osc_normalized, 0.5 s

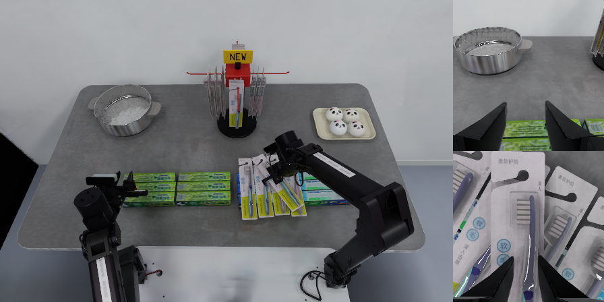R 313 -144 82, 28 19 -94, 53 -85 -1, 21. L 236 329 208, 94 0 -35, 1 -100 0, 33. Camera -153 3 918, 56 3 -83, 2 -100 -2

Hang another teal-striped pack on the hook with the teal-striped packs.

[0.018, 0.082, 0.282, 0.053, -0.169, -0.075, 1.00, 0.000, 0.000, 0.000, 0.000, 0.000, 0.000, 0.26]
